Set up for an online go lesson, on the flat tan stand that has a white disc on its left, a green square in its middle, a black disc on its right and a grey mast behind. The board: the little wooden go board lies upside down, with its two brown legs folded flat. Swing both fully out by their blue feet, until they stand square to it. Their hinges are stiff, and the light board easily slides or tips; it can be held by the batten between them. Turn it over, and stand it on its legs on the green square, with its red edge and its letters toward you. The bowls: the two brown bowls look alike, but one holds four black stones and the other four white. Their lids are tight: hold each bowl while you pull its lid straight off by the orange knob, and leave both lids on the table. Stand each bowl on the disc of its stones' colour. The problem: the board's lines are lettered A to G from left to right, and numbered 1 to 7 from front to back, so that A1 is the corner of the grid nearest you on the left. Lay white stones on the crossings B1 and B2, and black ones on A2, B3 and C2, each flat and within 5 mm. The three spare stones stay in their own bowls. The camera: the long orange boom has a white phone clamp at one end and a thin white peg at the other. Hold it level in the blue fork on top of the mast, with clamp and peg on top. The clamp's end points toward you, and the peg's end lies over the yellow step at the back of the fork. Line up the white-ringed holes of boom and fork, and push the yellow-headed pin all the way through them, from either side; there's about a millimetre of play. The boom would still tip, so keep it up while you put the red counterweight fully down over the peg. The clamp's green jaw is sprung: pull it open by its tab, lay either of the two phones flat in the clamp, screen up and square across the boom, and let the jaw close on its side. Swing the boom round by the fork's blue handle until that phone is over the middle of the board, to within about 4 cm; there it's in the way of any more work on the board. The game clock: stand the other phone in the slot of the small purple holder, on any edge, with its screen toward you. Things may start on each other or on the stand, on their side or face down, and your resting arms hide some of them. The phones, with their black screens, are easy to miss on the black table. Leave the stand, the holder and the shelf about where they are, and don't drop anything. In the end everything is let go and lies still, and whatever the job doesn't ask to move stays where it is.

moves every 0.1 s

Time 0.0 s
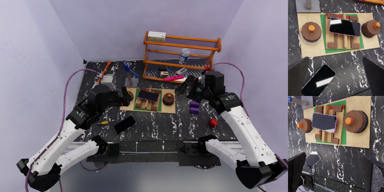C559 R546654349463561570579560490091 L465647343534547581593473476091

R491506504502489494500
R482513508504479487500
R466524515505464479500
R453527520507452474500
R446525525509445473500
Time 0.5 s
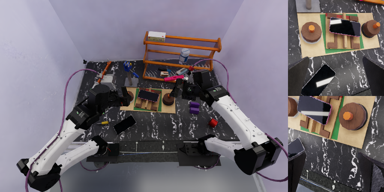C559 R540664351459571557589546506091 L465647343534547581593473476091

R444519529511442474500
R445514528512441475500
R446517526510441474500
R449522521507442474500
R452525518504444473500
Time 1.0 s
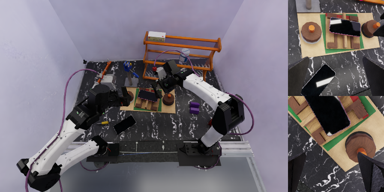C559 R517678363456586526570514570091 L465647343534547581593473476091

R458522516503451476500
R463517514503457479500
R472510510503469485500
R477504508503477490500
R488498503502486495500
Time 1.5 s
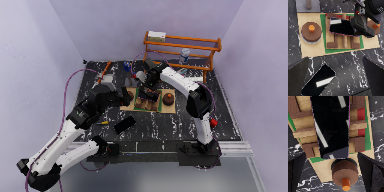C559 R503686371466593512537501593091 L465647343534547581593473476091

R494495500502491497500
R498494496501495498500
R498493497501496499500
R497493497501497500500
R496493497501497500500
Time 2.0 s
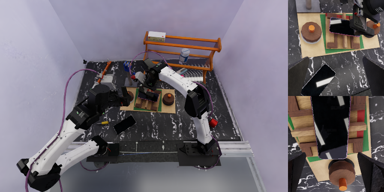C559 R503686371467594511533500594091 L465647343534547581593473476091

R496493498
R496494499
R498497499
hold
hold
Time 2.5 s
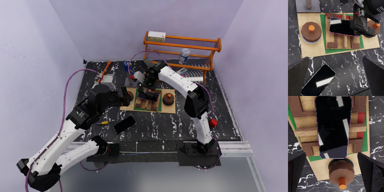C559 R501685370467594511531500595091 L465647343534547581593473476091

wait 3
R495514505501500501500
R489526510502501502500
R487537510
R487545508500501500500
R490542503
R492535501499500499500
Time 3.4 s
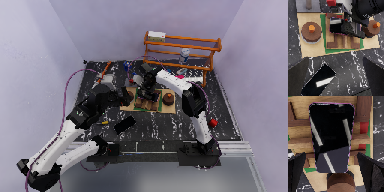C559 R499695372468594511530500595091 L465647343534547581593473476091

R495522501
R495513502
R497509502
R498508501
R498508501
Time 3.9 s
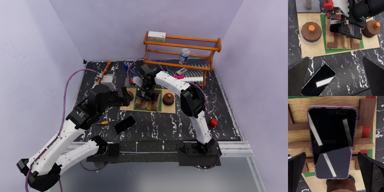C559 R498698372467594511530499595091 L465647343534547581593473476091

R498508500
R499508500
R499507499
R500505499
R500502500
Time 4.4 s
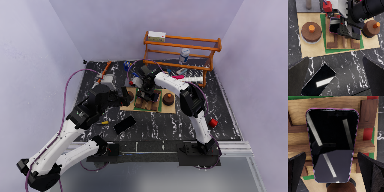C559 R498700372468594511530499595091 L465647343534547581593473476091

R500499500500501501460
R500499500500501501460
R500499500500501500460
R501499500500500500460
R501499500500500500460
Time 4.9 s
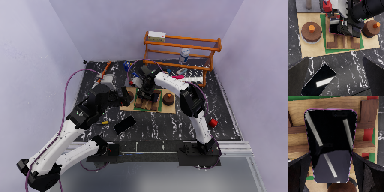C559 R498700372467594511531500595071 L465647343534547581593473476091

R501499500500500500460
R501484500
R501469500
R501460500
R500452501
R500463501
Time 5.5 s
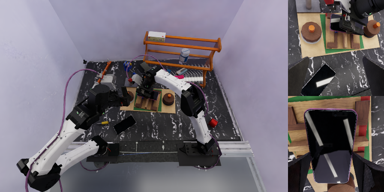C559 R497692373466593512531499595071 L465647343534547581593473476091

R503477497
R504487496
R504490497
R501489499
R500489501
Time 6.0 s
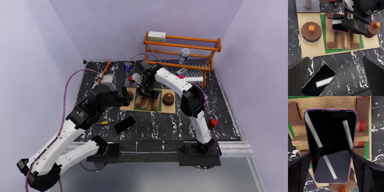C559 R498690372468594510531500595071 L465647343534547581593473476091

R499490502
R500493501
R501497500
hold
hold
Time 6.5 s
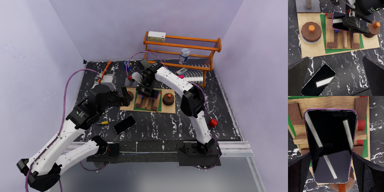C559 R498688372468594511531500595071 L465647343534547581593473476091

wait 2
R506492493500496500490
R512485485500493500490
R524473470501487501490
R535461457502483502490
R542461447503479504490
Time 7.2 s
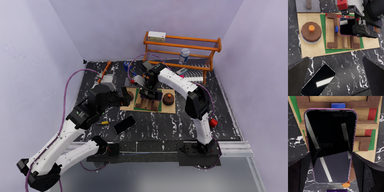C559 R503687366470595506525501597071 L465647343534547581593473476091

R542468446505478506490
R545489440503476505490
R546506439502475503490
R546516440502475503490
R545517442503475504490
